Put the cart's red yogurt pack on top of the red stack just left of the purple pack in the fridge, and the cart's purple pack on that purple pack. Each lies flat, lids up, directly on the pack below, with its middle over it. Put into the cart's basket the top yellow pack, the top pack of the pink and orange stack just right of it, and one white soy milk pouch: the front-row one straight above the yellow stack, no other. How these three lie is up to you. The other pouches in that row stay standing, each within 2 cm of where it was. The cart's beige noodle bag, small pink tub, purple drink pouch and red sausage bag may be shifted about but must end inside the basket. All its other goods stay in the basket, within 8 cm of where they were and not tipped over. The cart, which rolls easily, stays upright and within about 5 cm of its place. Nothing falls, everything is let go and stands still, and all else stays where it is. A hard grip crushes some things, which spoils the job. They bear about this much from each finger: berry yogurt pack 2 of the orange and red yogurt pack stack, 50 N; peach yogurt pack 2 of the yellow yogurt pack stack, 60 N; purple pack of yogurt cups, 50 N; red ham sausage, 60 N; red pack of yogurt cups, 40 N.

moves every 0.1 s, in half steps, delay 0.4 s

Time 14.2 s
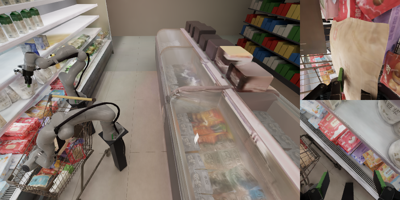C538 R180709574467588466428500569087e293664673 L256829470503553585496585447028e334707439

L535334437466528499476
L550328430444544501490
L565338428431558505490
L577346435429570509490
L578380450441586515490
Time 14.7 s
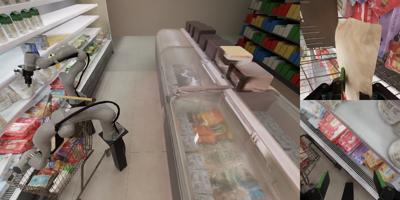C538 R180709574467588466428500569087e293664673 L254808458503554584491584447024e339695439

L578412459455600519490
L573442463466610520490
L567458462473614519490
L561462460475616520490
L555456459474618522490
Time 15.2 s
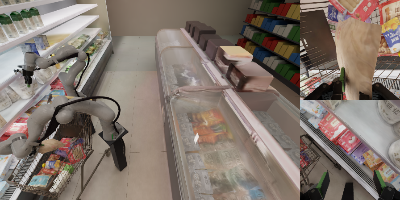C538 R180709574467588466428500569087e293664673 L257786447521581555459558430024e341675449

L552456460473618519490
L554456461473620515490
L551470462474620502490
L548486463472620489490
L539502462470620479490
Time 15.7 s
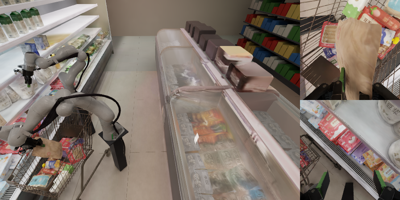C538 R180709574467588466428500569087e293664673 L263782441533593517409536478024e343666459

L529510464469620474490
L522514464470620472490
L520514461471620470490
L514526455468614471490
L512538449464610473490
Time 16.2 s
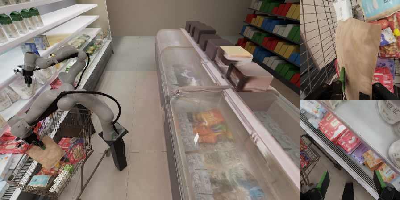C538 R180709574467588466428500569087e293664673 L267783437535591478419541543024e345660465

L506570444455596478490
L501598441451584482490
L494620442447572489490
L484634443447564493490
L480626450454552497490
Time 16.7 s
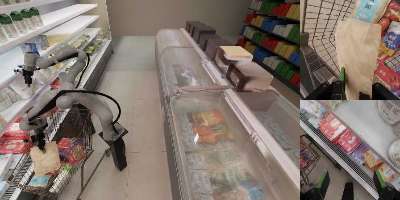C538 R180709574467588466428500569087e293664673 L267792433522581445466559573024e342662469

L474610451459542500490
L467582452467528502490
L463558452472518505490
L463544455476512507490
L464538457479510509490
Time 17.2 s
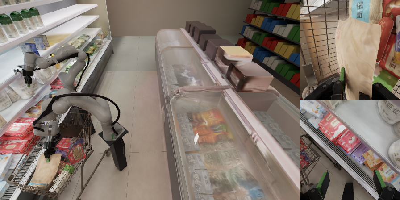C538 R180709574467588466428500569087e293664673 L268820426499561421502579561024e329676471

L472538464485510510490
L478538465488508509490
L485528469493506508490
L489520474496504507490
L494514478501504507490
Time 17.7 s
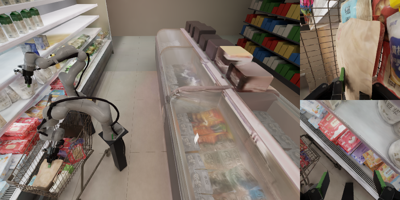C538 R180709574467588466428500569087e293664673 L265835422492550414509587549024e320693473

L495510481501504507490
L496508482501504507490
L496508482501504507490
L498508487502504505490
L499508490502502505490
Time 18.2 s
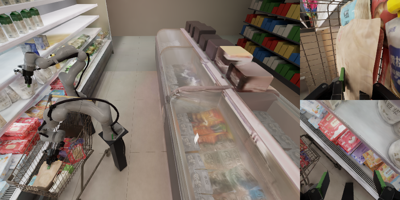C538 R180709574467588466428500569087e293664673 L264837421490547412509588546024e319698474

L498508495
L499506497
L500506500
L500506500
L500506500
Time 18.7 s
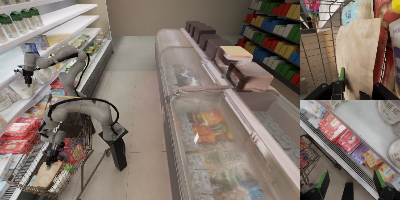C538 R180709574467588466428500569087e293664673 L263837419488545412508589545024e319698474

L500504504504500500532
L501502507504500500532
L503496520504500500532
L503482527500500500524
L503458548494502499512
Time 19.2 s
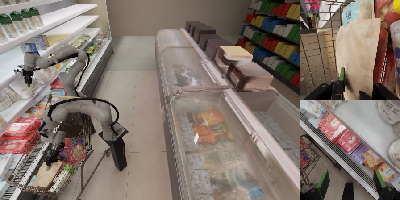C538 R180709574467588466428500569087e293664673 L263838418488545412507589545024e319699474

L509448574495502497500
L519432590497498498500
L531416602498494499500
L547394597513476505500
L559376588529460509500
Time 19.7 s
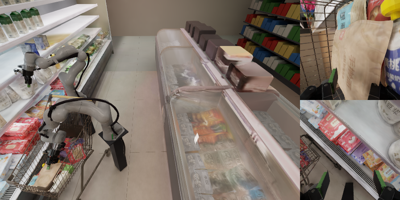C538 R180709574467588466428500569087e293664673 L263841423486550414506587550056e319697474

L569358573549446515500
L578352566564436521500
L589352558572430524500
L598358559573430525500
L609396572572432522500
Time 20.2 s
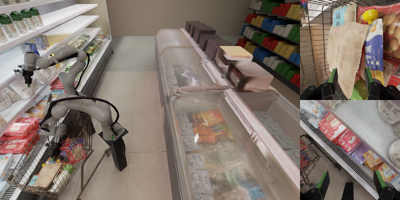C538 R180709574467588466428500569087e293664673 L265834440493559420494580560056e322689476

L618434588571436521500
L625486604568442517500
L629524615566444516500
L612532599553456511500
L595528580540464506500
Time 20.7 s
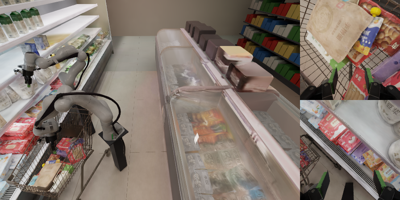C538 R180709574467588466428500569087e293664673 L274814453505593464443532576056e341664465

L564512554522480498500
L541502537510490494500
L528496524502498492500
L522494522499500493500
L524494518499502493500
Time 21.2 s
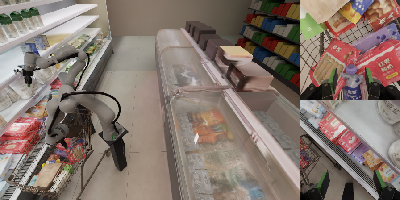C538 R180709574467588466428500569087e293664673 L289819467497600499421499561056e350660458

L525494516499502493500
L524494514499502493500
L522494505497504494500
L515492497496506495500
L509490491495504497500
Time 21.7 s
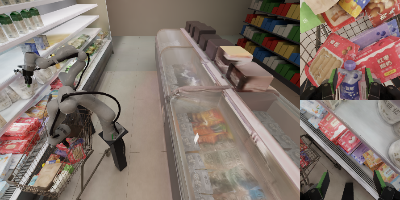C538 R180709574467588466428500569087e293664673 L289820469497600501420497559056e350660457

L503490490
L502492492
L500496496
hold
hold
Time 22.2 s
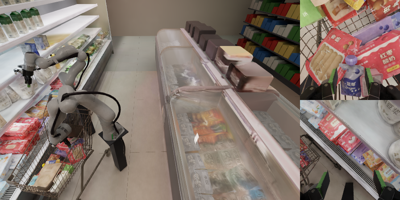C538 R180709574467588466428500569087e293664673 L292820471500600501420500560056e351660458

L500504500
L500504500
L498504499
L498504499
L497504501
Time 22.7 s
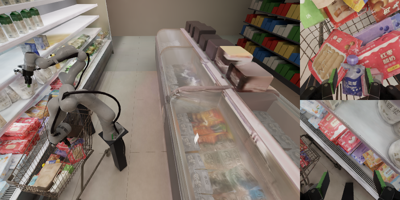C538 R180709574467588466428500569087e293664673 L292818471500600499420501561056e351658460

L497504501
L496504503
L496504503
L496504503
L496504503
L496518503
L497532505
L494556510
L490574515
L486578513
L485576510
L484564505
L486552501
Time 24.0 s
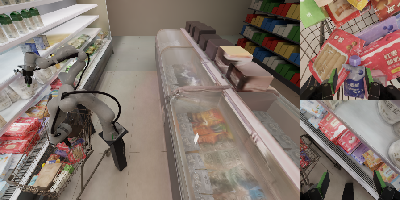C538 R180709574467588466428500569087e293664673 L294823471502600499421502561056e348661460

L487532499
L487520499
L488510500
L488506500
L490504501
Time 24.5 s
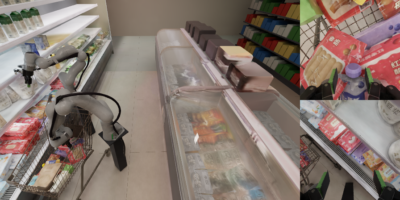C538 R180709574467588466428500569087e293664673 L294833472502600500421502561056e340668461

L492504502
L494506503
L496506503
L499506502
hold
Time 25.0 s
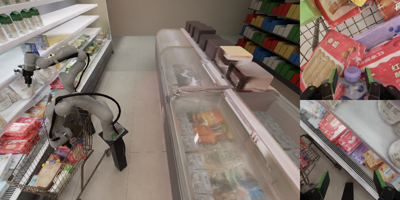C538 R180709574467588466428500569087e293664673 L293834472502600500421502561056e339670460

hold
hold
hold
hold
hold
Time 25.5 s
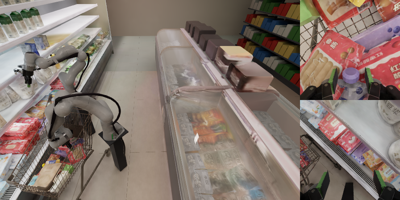C538 R180709574467588466428500569087e293664673 L292835472500600500420501560056e338671460

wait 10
L500496500500500500460
L500496500500500500460
L500496500500500500460
L503498499500500500460
L505502503501500498469
L505502503501500498469
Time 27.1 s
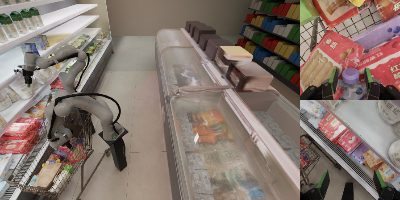C538 R180709574467588466428500569087e293664673 L292835472500600500420500560048e338671460

L505502503501500498469
L505502503
L503502502
L503500502
hold
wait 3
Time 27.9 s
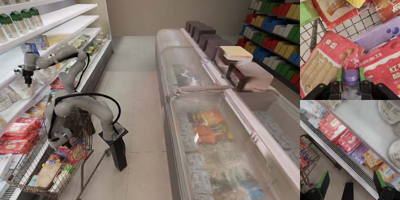C538 R180709574467588466428500569087e293664673 L292834472500600500420500560031e338670460

hold
L501488498
L500476496
L499444490
L499412486
L494390465497506501490
L492382441495512502490
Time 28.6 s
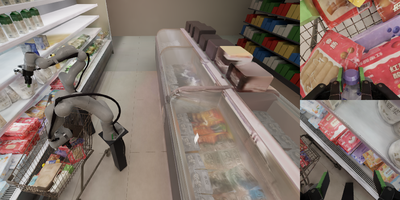C538 R180709574467588466428500569087e293664673 L292834472500600500420500560031e339670459

L483398399495526502490
L474418369495536502490
L465440348497544501490
L452456339499548502490
L441470337501550503490
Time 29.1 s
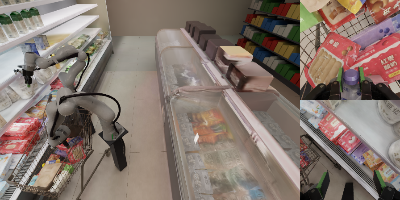C538 R180709574467588466428500569087e293664673 L289822468501600502423500564031e349663455

L435480341501550503490
L437510346503552502490
L439538350506554501490
L444562350506554501490
L447578347506556501490
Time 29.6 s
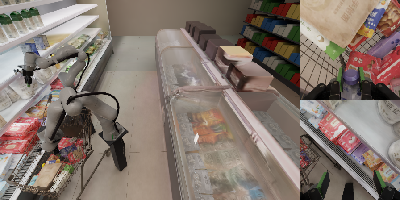C538 R180709574467588466428500569087e293664673 L286810435501600498450503586031e361661447

L453590357503550502490
L459594368502544501490
L473602400498532499490
L483608427497520498490
L491608450495512497490
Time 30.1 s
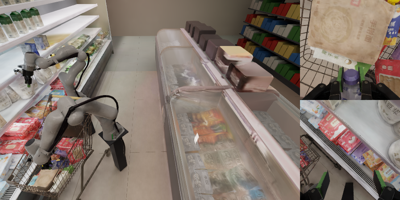C538 R180709574467588466428500569087e293664673 L280815411500600500480500598031e362670436

L494608462493508496490
L495592468493506496490
L496574470493504496490
L498550471492504498490
L497530473492504498490
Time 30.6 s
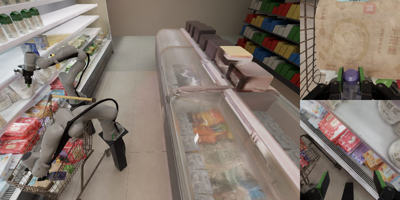C538 R180709574467588466428500569087e293664673 L276832399499600503495497600031e359688426

L497518473491504500490
L496518475491504500490
L497518476491504500490
L497518476491504500490
L498518478494502499490
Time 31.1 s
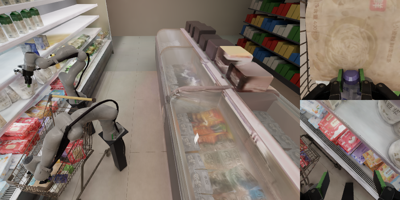C538 R180709574467588466428500569087e293664673 L276839398500600504495496600031e356694424

L500516484
L500514488
L501514494
L502514497
L502512497
L502512497
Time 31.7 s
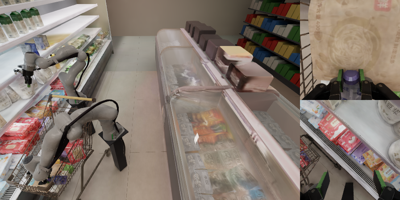C538 R180709574467588466428500569087e293664673 L275840396500600500498500600031e355695425

L502514497500498500540
L503516499500498500540
L503508499500498500540
L502502505500498500538
L498466512502500501526
L494428515502500501514
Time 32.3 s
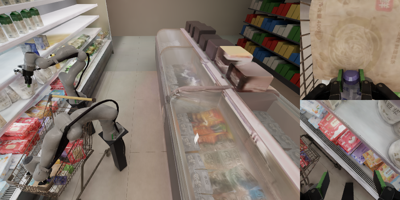C538 R180709574467588466428500569087e293664673 L275840395500600500498500600036e355695425

L493392528503494499500
L501364544504490497500
L517366594509472491500
L531378638511458488500
L539398677514446483500
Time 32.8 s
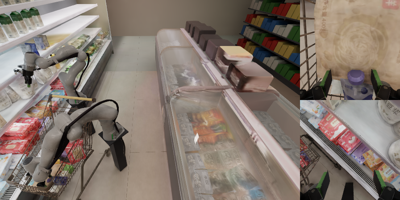C538 R180709574467588466428500569087e293664673 L275839393500600498497502600078e355694425

L544412698515440481500
L545418703514436478500
L546420702512434479500
L551434697512436479500
L555446693509440480500
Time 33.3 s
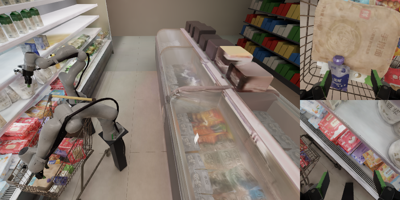C538 R180709574467588466428500569087e293664673 L274820410504600503475498597078e356678433

L562472690508446482500
L565492689507450483500
L560508689508452486500
L558514688507452488500
L557516682507452488500
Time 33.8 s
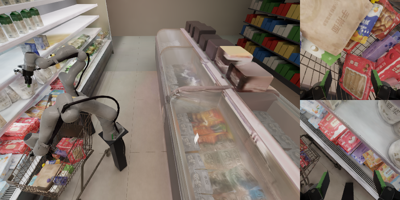C538 R180709574467588466428500569087e293664673 L277813441511599512445496583078e354667445

L554516674506454490500
L546508640505460491500
L539504606504468493500
L530498562503476495500
L522494530502484497500
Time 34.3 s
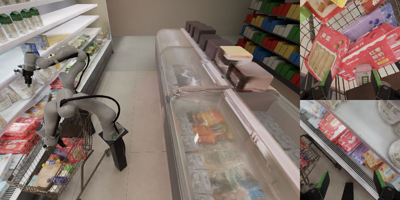C538 R180709574467588466428500569087e293664673 L285819479516596521423499563078e348665454

L517492514501488498500
L517490510501488498500
L517490511501488498500
L516490513503490499500
L517490511501492498500
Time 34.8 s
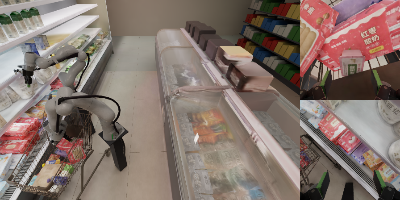C538 R180709574467588466428500569087e293664673 L288820491516596524417500556078e345665458

L512488507
L508486502
L503488499
L501490498
L500496500
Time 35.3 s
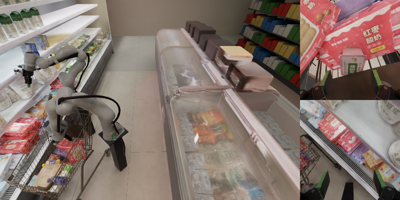C538 R180709574467588466428500569087e293664673 L289821492516595526415500552078e345664458

hold
hold
hold
hold
hold
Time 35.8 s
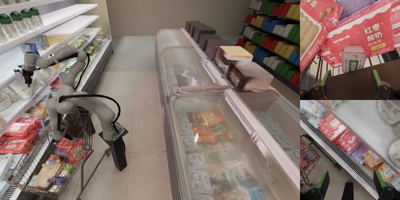C538 R180709574467588466428500569087e293664673 L290819492515596525414501552078e346662460

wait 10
L497500498
L495500497
L497500498
hold
hold
hold
hold
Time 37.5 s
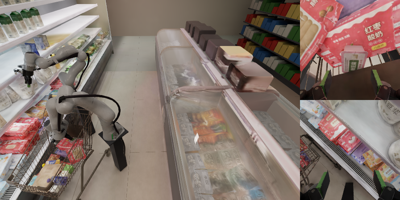C538 R180709574467588466428500569087e293664673 L290819492516596525414501552078e346663459

L497514498500502500500
L492530498502504501500
L488550500503508499500
L486566501503510499500
L490570506502510501500
L494568506501508503500
L497556505500508504500
L496544503499508506500
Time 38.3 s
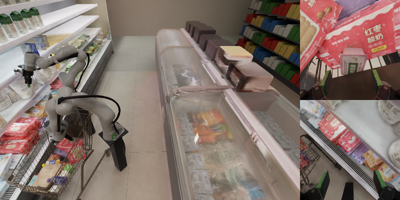C538 R180709574467588466428500569087e293664673 L290823492517595526414501552078e343666458

L495526497496506507500
L494514494496506507500
L493506492496506507500
L493502492496506507500
L493502492496506507500
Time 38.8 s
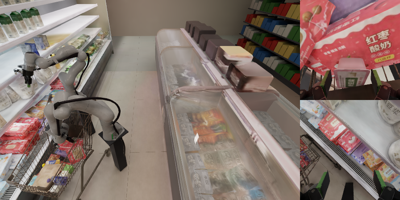C538 R180709574467588466428500569087e293664673 L290833495520594528415502553078e337674457

L495502493496506507500
L497502494497504505500
hold
hold
L504500500
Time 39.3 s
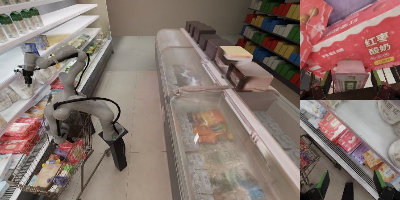C538 R180709574467588466428500569087e293664673 L289833494518595527416501554078e336675457

L506500501
L506500501
L506498501
L503498502
hold
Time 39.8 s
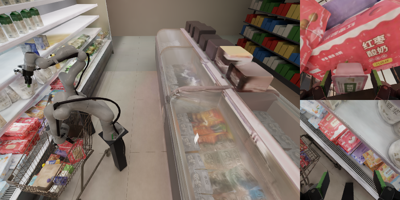C538 R180709574467588466428500569087e293664673 L289834494517595526417500555078e336675458

hold
hold
hold
hold
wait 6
L498498499500500500462
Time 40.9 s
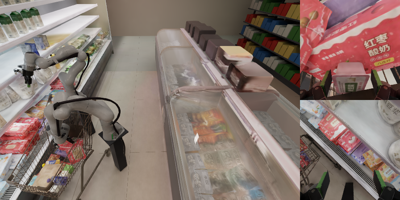C538 R180709574467588466428500569087e293664673 L289834494517595526416500555078e336675458

L498498499500500500462
L498498499500500500464
L500498500500500500479
L500498500500500500479
L500498500500500500479
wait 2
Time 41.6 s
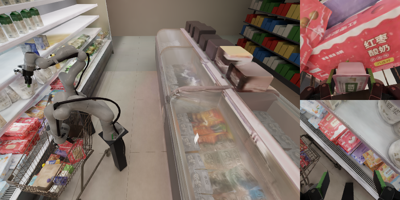C538 R180709574467588466428500569087e293664673 L289834494517595526416500555061e336674457

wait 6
L499496493
L499494486
L496488466
L496482450
L495458431
L494436419
L489410409503508499490
L484390402502510501490
L469408387500522504490
L456432377498532508490
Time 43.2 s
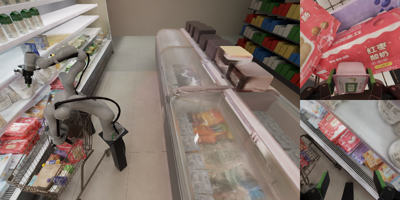C538 R180709574467588466428500569087e293664673 L288831487516595525415500553061e339672456

L441468367496544511490
L429496360497552514490
L424516348495556513490
L421528345495558513490
L418538343495558513490
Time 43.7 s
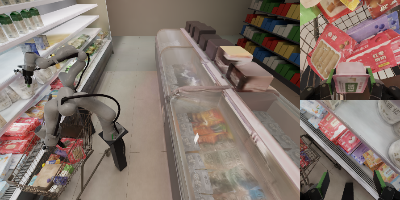C538 R180709574467588466428500569087e293664673 L284815466515597520421500562061e350663454

L416542342495560513490
L417544340495560513490
L416544337495560513490
L424552353494554510490
L431562368495550509490
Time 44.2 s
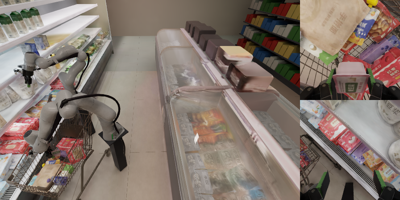C538 R180709574467588466428500569087e293664673 L272812438509599507447499584061e350666449

L449584406497540505490
L461604438501532503490
L472616459503526499490
L475620470503524499490
L476604473502520501490
